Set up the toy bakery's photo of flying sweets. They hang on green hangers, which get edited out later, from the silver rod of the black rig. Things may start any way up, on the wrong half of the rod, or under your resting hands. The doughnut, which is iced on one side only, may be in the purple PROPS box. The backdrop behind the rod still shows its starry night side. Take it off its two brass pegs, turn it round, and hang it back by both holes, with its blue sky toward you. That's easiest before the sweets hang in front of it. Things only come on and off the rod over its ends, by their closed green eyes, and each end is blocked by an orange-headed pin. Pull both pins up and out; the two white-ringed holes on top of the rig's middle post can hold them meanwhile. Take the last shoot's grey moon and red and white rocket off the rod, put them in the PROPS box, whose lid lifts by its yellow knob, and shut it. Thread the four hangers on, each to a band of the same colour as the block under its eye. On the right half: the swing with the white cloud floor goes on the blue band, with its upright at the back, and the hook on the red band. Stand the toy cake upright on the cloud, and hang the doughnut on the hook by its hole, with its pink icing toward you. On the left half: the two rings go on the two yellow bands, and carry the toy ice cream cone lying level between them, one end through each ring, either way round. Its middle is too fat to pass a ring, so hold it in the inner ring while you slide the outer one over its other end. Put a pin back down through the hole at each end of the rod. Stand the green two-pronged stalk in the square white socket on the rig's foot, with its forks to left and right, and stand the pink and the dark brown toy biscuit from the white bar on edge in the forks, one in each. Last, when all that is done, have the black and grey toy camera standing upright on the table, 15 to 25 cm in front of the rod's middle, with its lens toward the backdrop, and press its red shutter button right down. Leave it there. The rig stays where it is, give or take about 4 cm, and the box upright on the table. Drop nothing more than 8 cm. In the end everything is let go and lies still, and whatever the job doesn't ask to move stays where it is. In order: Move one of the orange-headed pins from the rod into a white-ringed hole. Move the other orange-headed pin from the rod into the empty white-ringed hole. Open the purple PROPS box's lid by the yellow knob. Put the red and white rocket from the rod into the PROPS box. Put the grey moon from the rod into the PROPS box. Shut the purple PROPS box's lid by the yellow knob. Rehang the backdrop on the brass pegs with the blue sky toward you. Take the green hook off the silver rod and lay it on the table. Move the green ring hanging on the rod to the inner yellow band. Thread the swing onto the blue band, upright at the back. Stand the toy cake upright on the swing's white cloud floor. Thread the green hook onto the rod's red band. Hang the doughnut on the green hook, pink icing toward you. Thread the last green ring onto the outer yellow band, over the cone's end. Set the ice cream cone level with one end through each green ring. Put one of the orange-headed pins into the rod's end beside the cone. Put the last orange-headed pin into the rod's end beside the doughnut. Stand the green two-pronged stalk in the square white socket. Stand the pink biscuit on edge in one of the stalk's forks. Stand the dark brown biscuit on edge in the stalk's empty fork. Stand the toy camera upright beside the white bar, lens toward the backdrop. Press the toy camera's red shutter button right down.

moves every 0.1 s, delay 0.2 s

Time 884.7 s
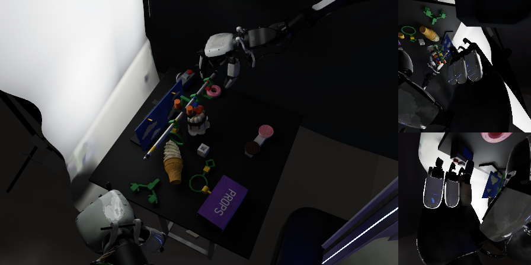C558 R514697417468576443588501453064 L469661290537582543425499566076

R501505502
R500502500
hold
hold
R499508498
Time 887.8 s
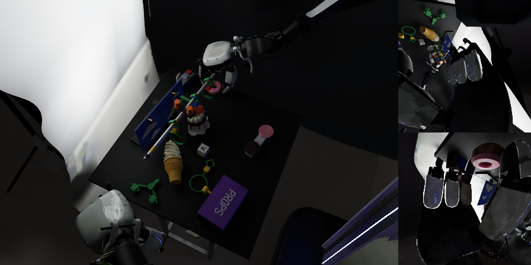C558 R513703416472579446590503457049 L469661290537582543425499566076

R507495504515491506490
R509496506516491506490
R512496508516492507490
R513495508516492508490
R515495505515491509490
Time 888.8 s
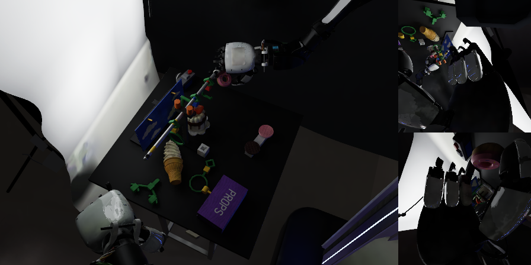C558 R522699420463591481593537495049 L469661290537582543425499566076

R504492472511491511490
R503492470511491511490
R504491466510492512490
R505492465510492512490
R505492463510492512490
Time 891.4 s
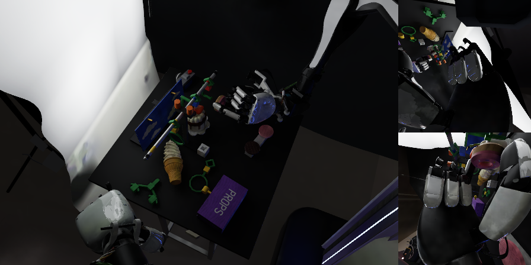C558 R517689386414551508543563565049 L469661290537582543425499566076

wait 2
R497498501499500501490
R495497502498500503490
R493497504499500504490
R493498504
R492500504
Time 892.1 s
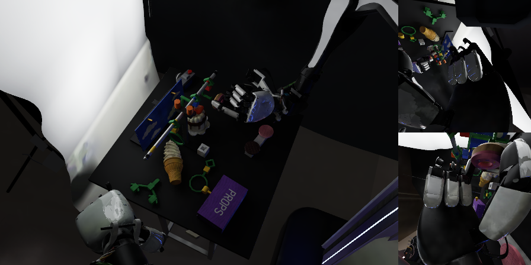C558 R515687387413548508541565564049 L469661290537582543425499566076

R491500505
R491501506
R491501506
R492501506
R492500505
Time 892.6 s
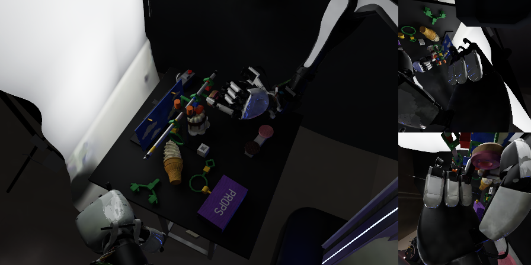C558 R512687389412546507540566564049 L469661290537582543425499566076

R491500505
R491500505
R492501505
R493502504
R495502503
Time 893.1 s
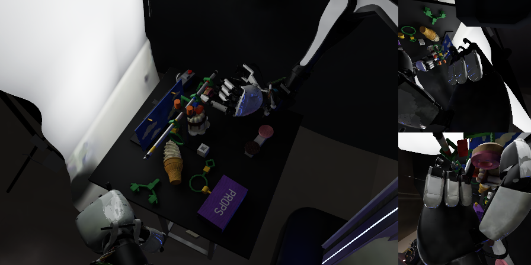C558 R508687392412547508540566564049 L469661290537582543425499566076

R498505501
R501507500
R502509499
R501507498
R501505499
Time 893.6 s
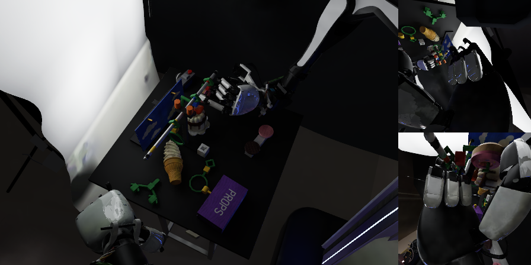C558 R506688393411546508540566564049 L469661290537582543425499566076

R501502499
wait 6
R501503500
R502505500
R501504499499501500524 L506508511498500502500
R500501499499501500524 L513516522497500504500
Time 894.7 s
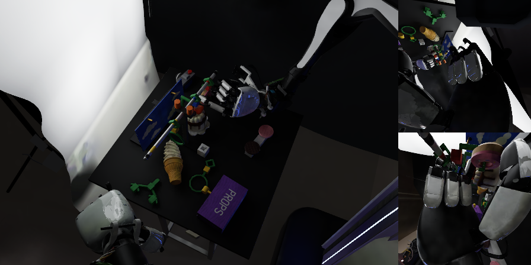C558 R506689392412546508540566564049 L469661290537582543425499566076

R500500499499500500520 L514515519497500502500
R506499497500500500511 L515516520497500501495
R512497494500500500507 L512517523498499503495
R517497492500500500505 L517521528497500503500
R513497494500500500505 L516517523497501502500
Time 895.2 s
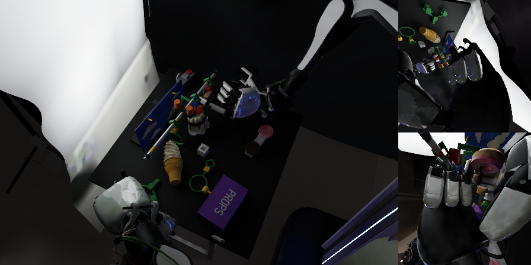C558 R507690392412546508540566563062 L473665298533585542425497566076

R515495494498500499500 L517517524497500503489
R519492493497500499500 L517519526497499504489
R523490492496500499500 L520522529497499504492
R515493495497500499500 L517515522
R512484501494502498500 L517515522498500503488
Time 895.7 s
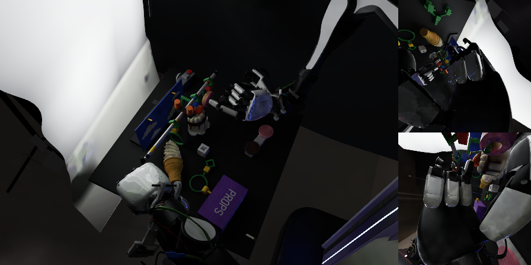C558 R516688388412547507541568561064 L480674310526589538423495564067

R513474506492504498500 L518518524498499505488
R516466508490504498500 L521522528497498505491
R511477506494502499500 L519516522
R502479514494503500500 L521514523499499500488
R496478522492504499500 L520516524497498502488
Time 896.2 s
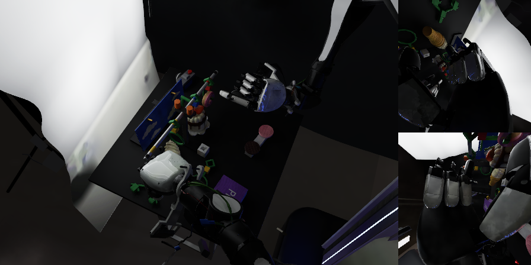C558 R523678388413550504544573551064 L487682320518592535423492563055

R494472529491505500500 L524519529497497502492
R495478520495503501500 L522514524
R493488523495503499500 L523512525497500501492
R490494527492503497500 L522512526495497503492
R488493534492505496500 L527513533496496502494
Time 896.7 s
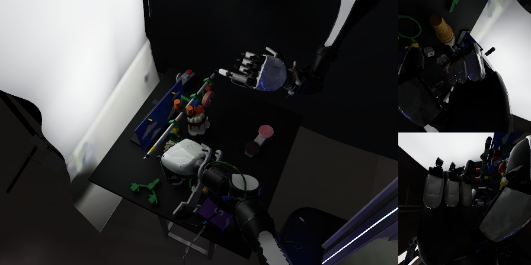C558 R522670397414552501548579539064 L495689330513594531421492560043

R490494532493505494500 L534514537495498500500
R491496525493504493500 L534516536494498501500
R492499521493504492500 L532516533494497501500
R494496520492504489500 L522521527489497501500
R496492520491504486500 L511525520485495501500
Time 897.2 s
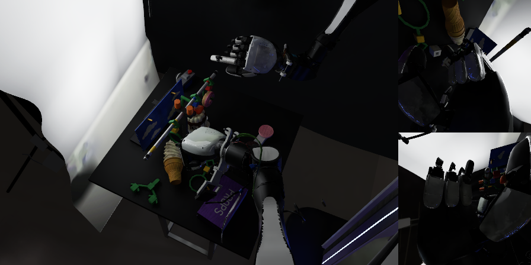C558 R517670408420560496558578523064 L505695341506598521416494554038

R500486518492504485500 L504517514491496500500
R504483516492503484500 L504507510
R508483514491503484500 L502501504
R511483514491503485500
R512486515490503486500
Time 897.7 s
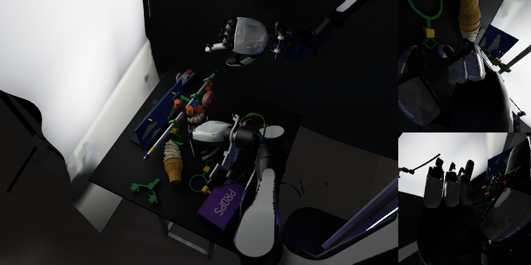C558 R516666415438577487577564508064 L509702347504600507414500551038

R513489517490504486500
R514492517490504486500
R515495515489504486500
R517496514489504486500
R519497512488504486500
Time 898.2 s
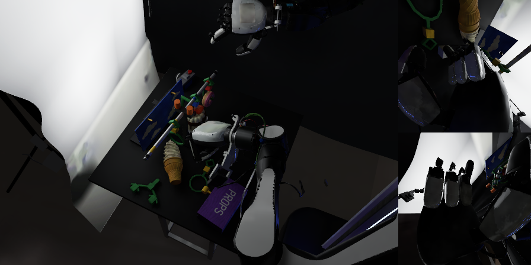C558 R521662419458587473590543495064 L509702347504600507414500551038

R521497509487503487500
R520498507488503489500
R513499506494502493500
R511500506495501494500
R511500504494501493500
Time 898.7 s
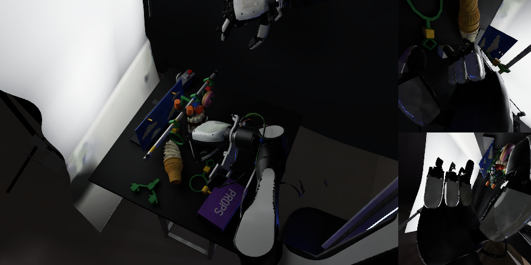C558 R529661422474587458597521485064 L509702347504600507414500551038

R511500504493501493500
R508500504495501495500
R506500503495501496500
R506500503495501495500
R507500503494501494500
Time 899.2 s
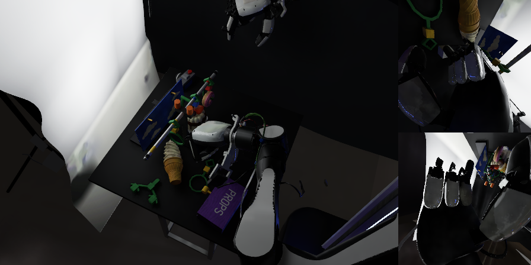C558 R533661424483585451598510483064 L509702347504600507414500551038

R507500503494500494500
R504500502496500496500
hold
hold
hold
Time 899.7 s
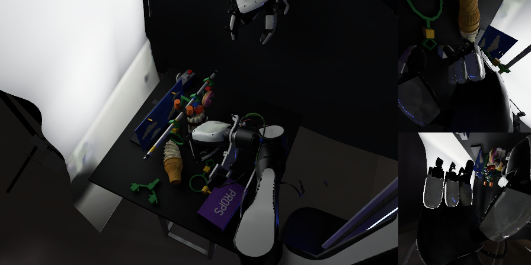C558 R536661425489582444598500481064 L509702347504600507414500551038

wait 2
L496505496
L492510492
L492511491
L492510490498500501495
L494509493499500501495
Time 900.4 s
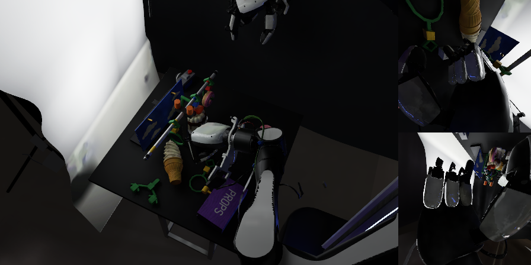C558 R536661425489582444598500481064 L508704346505600507414500551038

L496509494
L497507495
L497506495499500500495
L496507495499500500495
L496508494
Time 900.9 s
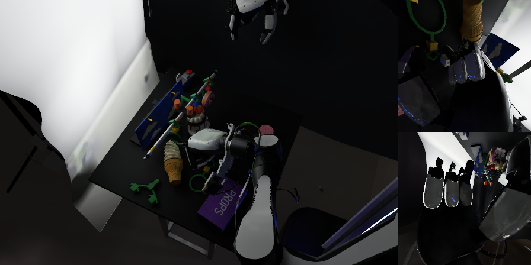C558 R536661425489582444598500481064 L506707344504600506414500551034

L497507494
L498504496
L498502497
L498502497
L499501497
